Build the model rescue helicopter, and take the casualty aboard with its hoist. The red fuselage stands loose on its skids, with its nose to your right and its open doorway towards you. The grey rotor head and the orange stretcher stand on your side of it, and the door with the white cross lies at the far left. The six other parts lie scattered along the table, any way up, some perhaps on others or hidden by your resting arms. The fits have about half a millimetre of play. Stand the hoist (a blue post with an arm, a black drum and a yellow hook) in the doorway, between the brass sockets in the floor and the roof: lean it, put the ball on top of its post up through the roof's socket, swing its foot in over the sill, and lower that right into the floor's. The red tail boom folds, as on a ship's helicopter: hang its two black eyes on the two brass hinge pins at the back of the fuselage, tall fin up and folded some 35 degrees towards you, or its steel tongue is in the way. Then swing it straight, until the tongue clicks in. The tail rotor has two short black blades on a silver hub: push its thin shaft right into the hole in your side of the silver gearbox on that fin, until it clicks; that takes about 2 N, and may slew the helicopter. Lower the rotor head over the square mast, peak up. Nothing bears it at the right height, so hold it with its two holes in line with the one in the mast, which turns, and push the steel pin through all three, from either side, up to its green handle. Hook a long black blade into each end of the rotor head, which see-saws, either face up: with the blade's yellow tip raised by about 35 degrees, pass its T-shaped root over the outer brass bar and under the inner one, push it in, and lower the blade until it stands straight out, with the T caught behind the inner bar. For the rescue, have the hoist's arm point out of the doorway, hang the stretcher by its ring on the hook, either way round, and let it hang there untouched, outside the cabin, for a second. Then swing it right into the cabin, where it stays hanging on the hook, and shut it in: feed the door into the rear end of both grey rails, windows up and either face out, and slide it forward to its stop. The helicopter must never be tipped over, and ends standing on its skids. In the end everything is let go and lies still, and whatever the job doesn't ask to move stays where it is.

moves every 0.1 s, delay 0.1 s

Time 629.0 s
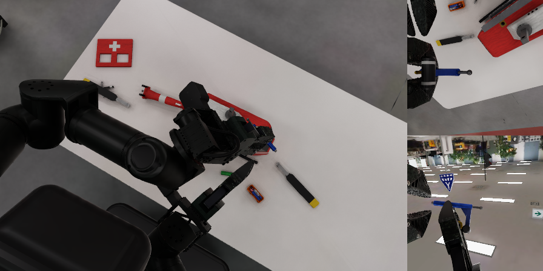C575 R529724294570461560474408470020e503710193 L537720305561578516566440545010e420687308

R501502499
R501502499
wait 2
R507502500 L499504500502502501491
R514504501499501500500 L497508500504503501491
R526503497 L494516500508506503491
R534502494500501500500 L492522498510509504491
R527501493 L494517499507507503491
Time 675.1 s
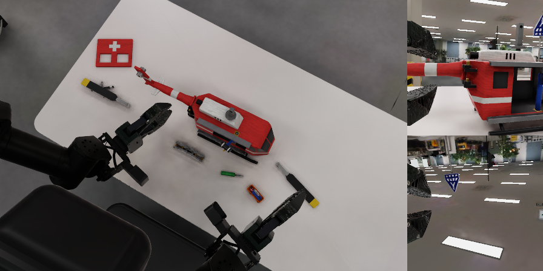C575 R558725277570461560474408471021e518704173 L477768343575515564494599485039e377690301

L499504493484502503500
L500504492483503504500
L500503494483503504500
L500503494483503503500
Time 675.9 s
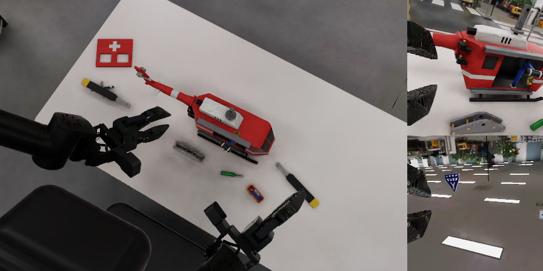C575 R558725277570461560474408471021e518704173 L475775335575552541479578441039e368678308

L501501495484502503500
L500502495483503504500
L501501495484503503500
L500502498484502503500e498497501
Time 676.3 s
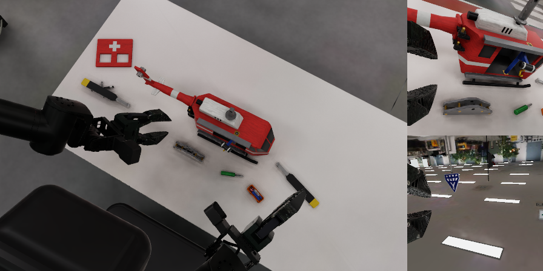C575 R558725277570461560474408471021e518704173 L475777331573565523472559424039e367674310

L499504496484502504500e500499501
L499504496484502504500
L500504495484502504500
L502502497484502503500
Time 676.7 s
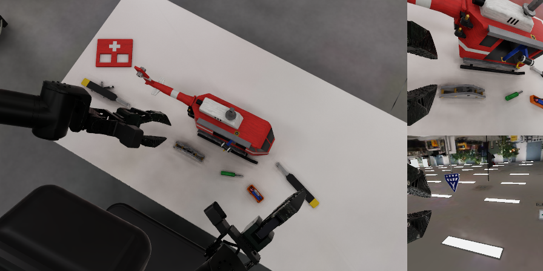C575 R558725277570461560474408471021e518704173 L474780327568573504466536413039e368673311

L501502497485503503500
L500503498487502503500
L501502500490501502500
L502501498491501502500
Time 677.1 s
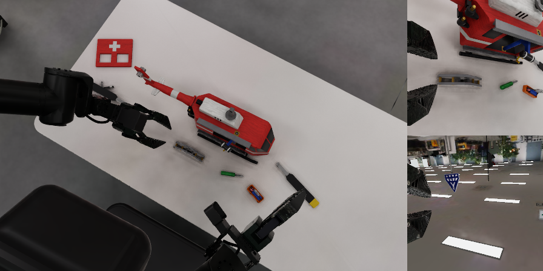C575 R558725277570461560474408471021e518704173 L474782324565575486462517409039e372674313

L501501497489502502500
L502501498490502502500
L501501502494500502500
L502500500495500501500
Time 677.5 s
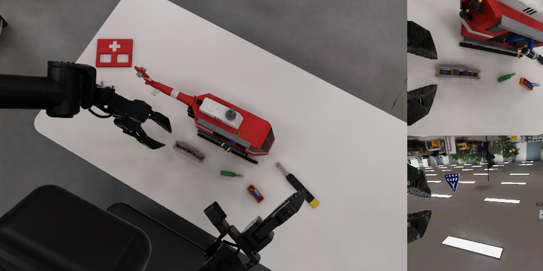C575 R558725277570461560474408471021e518704173 L474784323561575475460503409039e375676313

L501499500497501500500
L501498502
L501498502
L501498502
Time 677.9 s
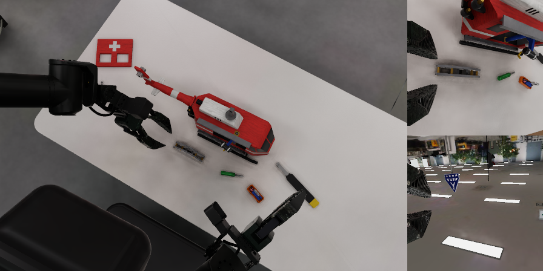C575 R558725277570461560474408471021e518704173 L474784322561575473459500409039e376676314

L501498501
L501498501
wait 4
L502503499
L505506498500502500500
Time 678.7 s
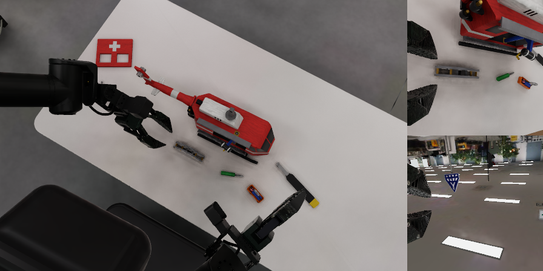C575 R558725277570461560474408471021e518704173 L474784323561574473459501409039e378677314

L510512495500505500500
L511516494500505500500
L507514494499503500500
L504512495499502501500
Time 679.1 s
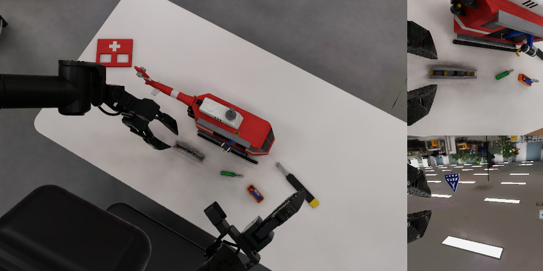C575 R558725277570461560474408471021e518704173 L478788321560574469453501412039e383680313

L504511496
L506509495500502500500
L502507496
L502506496
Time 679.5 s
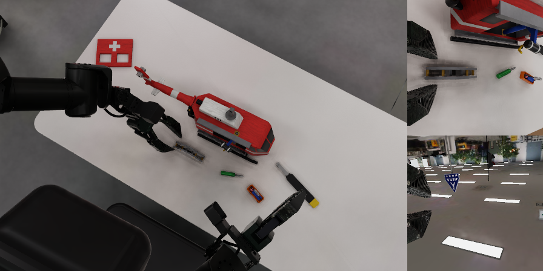C575 R558725277570461560474408471021e518704173 L481790320559574468452501413039e387682313

L502507496
L504507495
L501506497
L501505497
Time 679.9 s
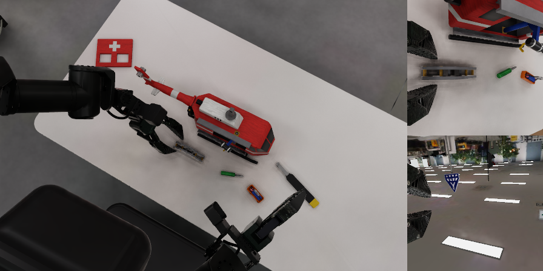C575 R558725277570461560474408471021e518704173 L482792319559574468451501413039e388684312

L501505497
L501504497
L500503498
L499502499
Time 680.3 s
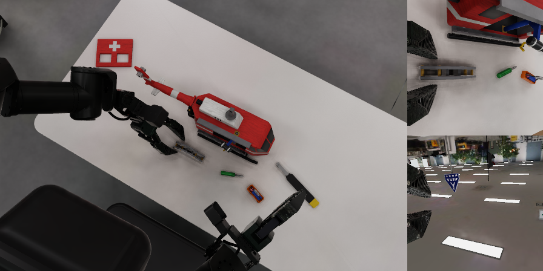C575 R558725277570461560474408471021e518704173 L482793319559574468452501413039e389684312

L499502498
L499502498
L499502498
hold
hold
